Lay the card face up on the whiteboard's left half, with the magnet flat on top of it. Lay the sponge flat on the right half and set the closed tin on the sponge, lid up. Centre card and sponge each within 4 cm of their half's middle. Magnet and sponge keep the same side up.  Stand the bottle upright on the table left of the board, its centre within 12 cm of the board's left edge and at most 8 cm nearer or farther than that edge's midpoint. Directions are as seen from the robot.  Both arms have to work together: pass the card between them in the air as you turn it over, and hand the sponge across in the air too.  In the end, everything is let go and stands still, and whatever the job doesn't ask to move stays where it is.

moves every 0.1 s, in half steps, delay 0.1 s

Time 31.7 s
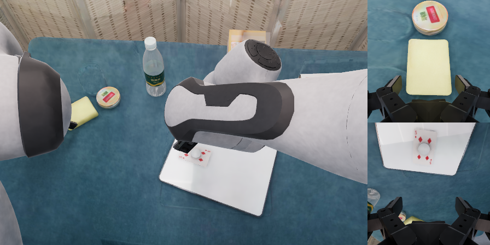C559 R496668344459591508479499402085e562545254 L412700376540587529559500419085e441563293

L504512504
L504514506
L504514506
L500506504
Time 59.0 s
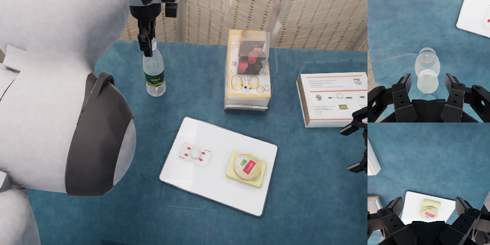C559 R593664329465594502493500400085e567540239 L475654404499600499494499400055e460562288

hold
hold
hold
L500500500502500500460
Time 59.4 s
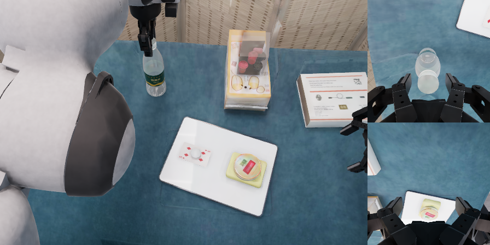C559 R593664329465594502493500400085e567540239 L475654404500600499493499400055e460562288

L500498500502500500460
L500500498500500500460
L500500500500500500460
L500500500500500500467
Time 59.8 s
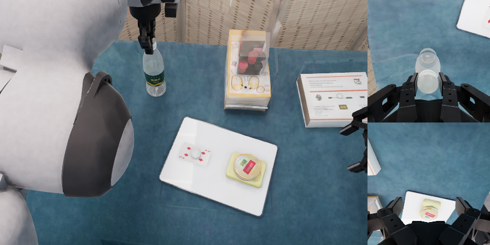C559 R593664329465594502493500400085e567540239 L475654404500600500493500400031e459562288

L500498502500500500471
L500488498500500500472
L500480496500500500472
L499472482
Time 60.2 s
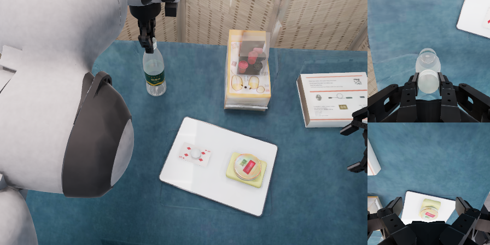C559 R593664329465594502493500400085e567540239 L475653404500600500493500400029e459561287

L498472470
L496482450
L493488438
L493496430
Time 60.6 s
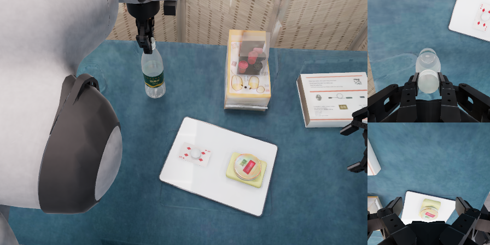C559 R593664329465594502493500400085e567540239 L475648397500600499493499400029e457556282

L495498428
L494502426
L492502426
L492500426
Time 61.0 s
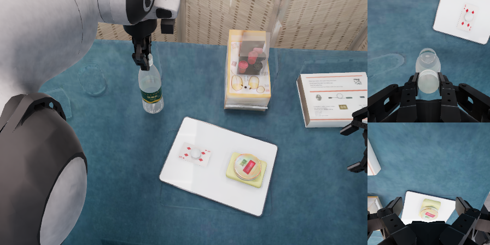C559 R593664329465594502493500400085e567540239 L474648382500600499493499400029e453548270

L493500428
L495500428
L495502432
L497500456
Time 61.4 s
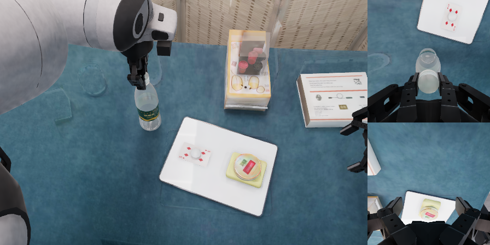C559 R593664329465594502493500400085e567540239 L473648367500600499493499400029e448542259

L497502466
L498506468
L497508464
L498508472
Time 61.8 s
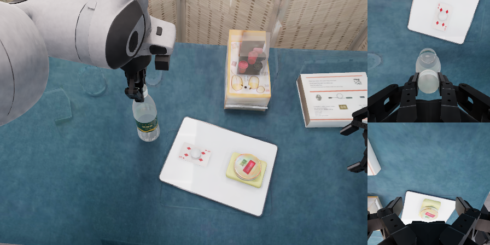C559 R593664329465594502493500400085e567540239 L472649360500600499493499400029e444540254

L497512482
L499514486
L501508490
L500506494
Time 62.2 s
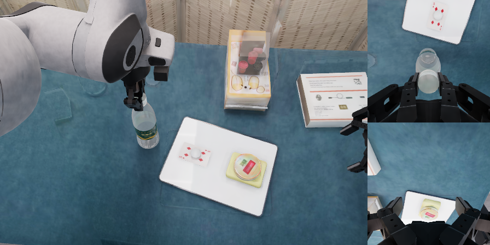C559 R593664329465594502493500400085e567540239 L472652356500600500493500400029e443540251

L500510496
L500516498
L500514500
L500510502
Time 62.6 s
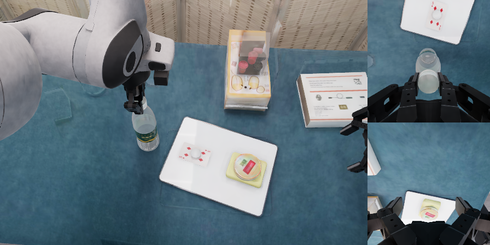C559 R593664329465594502493500400085e567540239 L472654355500600500493500400029e443540251

L500506500
hold
hold
hold
L502502500500500500540
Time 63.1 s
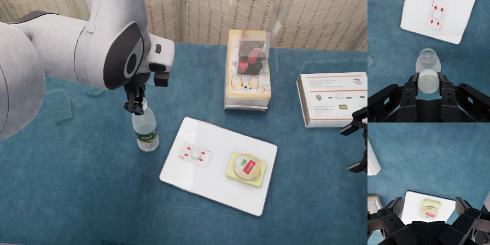C559 R593664329465594502493500400085e567540239 L472654355500600500493500400029e443540252

L500502500500500500540
L500502500500500500540
L502498502500500500540
L500476500500500500539
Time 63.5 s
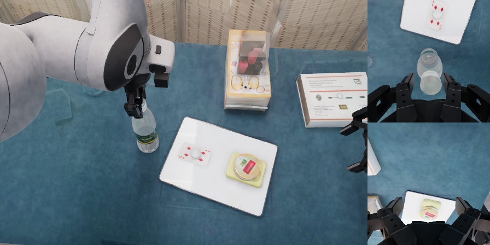C559 R593664329465594502493500400085e567540239 L472655355500600500493500400051e443540251

L500456500500500500530
L500426498500500500521
L498412496498500502512
L498428498
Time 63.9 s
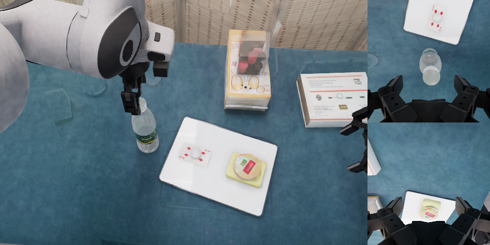C559 R593664329465594502493500400085e567540239 L472645355501600500493500400083e441539248

L498448498
L498482500
L496494498
L496500498
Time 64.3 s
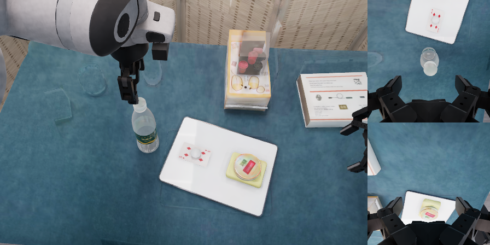C559 R593664329465594502493500400085e567540239 L472636355500600499493499400085e439539245

hold
hold
hold
hold
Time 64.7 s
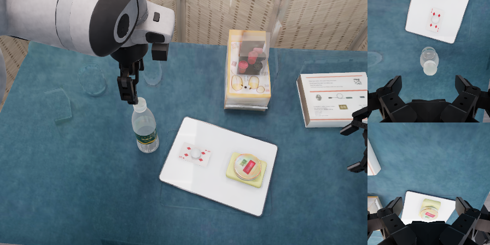C559 R593664329465594502493500400085e567540239 L472636355500600499493499400085e439539245

hold
hold
hold
hold
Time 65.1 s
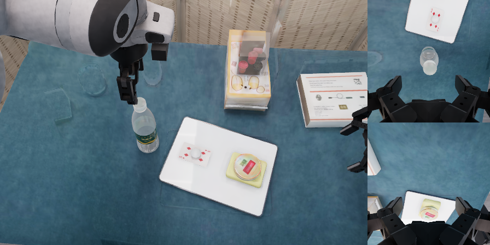C559 R593664329465594502493500400085e567540239 L472636355499600499493499400085e439539245

hold
hold
hold
hold
